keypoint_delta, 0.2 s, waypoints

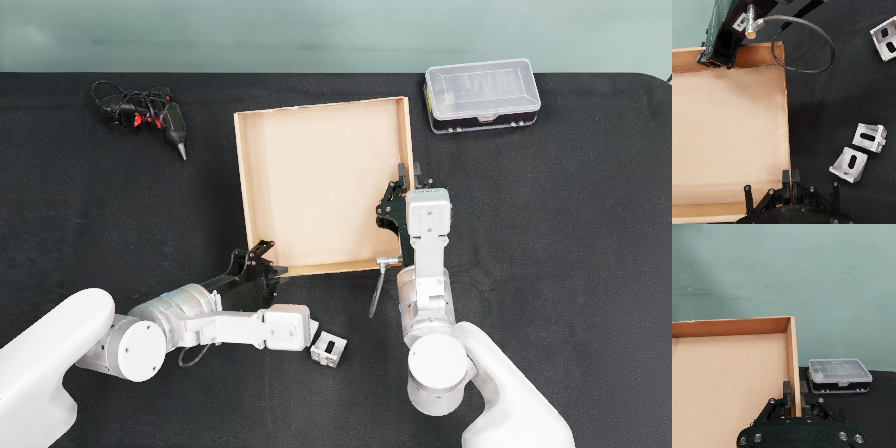R 87 886 491, -7 11 99, 100 -4 7, 9. L -70 963 395, 59 60 54, 9 62 -78, 2. Camera 1088, 0 90 43, 100 0 0

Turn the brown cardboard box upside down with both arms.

R502502481509469503496469501 L500503488503481519504483509
